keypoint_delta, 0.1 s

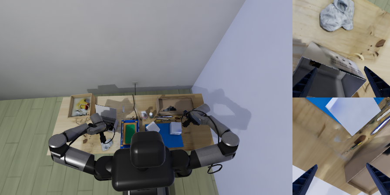R 380 1118 330, 4 100 7, -69 -3 72, 101. L -397 1150 235, -18 98 -4, -91 -19 -37, 93. Camera 1299, -1 90 44, 100 1 0

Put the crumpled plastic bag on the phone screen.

R500500500503500497497500503 L508519458502510533535496457
